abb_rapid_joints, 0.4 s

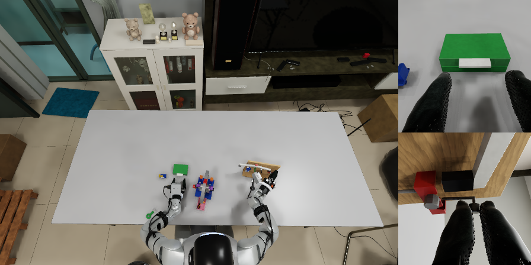R joints -21 -47 43 22 6 49 -46, 367 -375 125, 77 -64 5, -9 -3 100, 9. L joints -27 43 -77 15 -65 -25 37, 361 148 35, 96 -7 -26, -7 -100 0, 47. Camera 28 42 1169, 49 -1 -87, -1 -100 0
T_ROB_R: MoveAbsJ [-21.4,-47.5,43.1,21.8,6.0,48.6,-46.2], vmax, fine, tool0;
T_ROB_R: g_MoveTo 9.2;
T_ROB_L: MoveAbsJ [-27.2,43.3,-77.2,15.0,-64.6,-24.9,37.0], vmax, fine, tool0;
T_ROB_L: g_MoveTo 47.4;

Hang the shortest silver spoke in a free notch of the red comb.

T_ROB_R: MoveAbsJ [-21.1,-44.3,43.1,27.9,5.9,44.2,-47.5], vmax, fine, tool0;
T_ROB_R: g_MoveTo 0.0;
T_ROB_L: g_MoveTo 48.1;
